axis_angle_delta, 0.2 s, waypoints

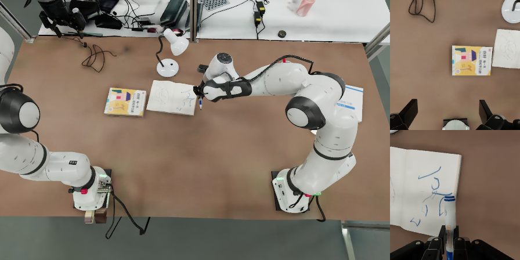R 464 -48 111, 2 24 -97, 5 -97 -24, 15. L 514 506 493, -9 -1 -100, -5 -100 1, 89. Camera -180 -2 1216, 37 -1 -93, 1 -100 2

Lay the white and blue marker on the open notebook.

right position: 0.7 4.7 -1.6; rotation: 0.21 0.26 -0.94 3.8; gripper: 0.0
